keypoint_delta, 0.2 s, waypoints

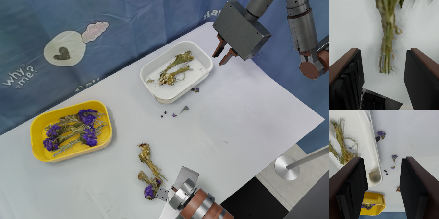R 171 649 457, -36 90 -24, 55 0 -84, 26. L 32 743 45, 0 100 1, 43 -1 90, 30. Camera 809, 0 92 40, 100 0 0

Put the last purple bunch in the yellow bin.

R500500500 L500532502504499505501500496
